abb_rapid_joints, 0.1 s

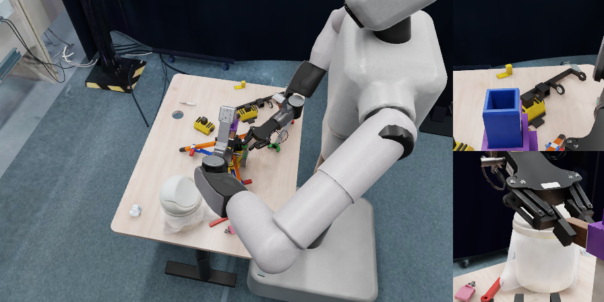R joints 10 48 -81 -78 30 -55 -2, 282 -53 150, 55 84 0, 84 -55 -2, 21. L joints -57 45 98 -92 -45 -6 -32, 338 -32 203, -3 -87 -49, -100 4 -1, 23. Camera 214 696 1121, 11 -59 -80, -98 -19 0
T_ROB_R: MoveAbsJ [10.1,47.6,-80.8,-77.8,30.4,-55.3,-2.2], vmax, fine, tool0;
T_ROB_R: g_MoveTo 20.8;
T_ROB_L: MoveAbsJ [-56.5,44.8,98.2,-91.6,-45.1,-5.6,-31.6], vmax, fine, tool0;
T_ROB_L: g_MoveTo 23.1;

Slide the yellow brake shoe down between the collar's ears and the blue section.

T_ROB_R: MoveAbsJ [10.2,47.7,-80.6,-77.6,29.0,-55.2,-2.5], vmax, fine, tool0;
T_ROB_R: g_MoveTo 30.0;
T_ROB_L: MoveAbsJ [-56.9,46.3,98.1,-92.5,-45.3,-5.7,-32.3], vmax, fine, tool0;
T_ROB_L: g_MoveTo 28.8;
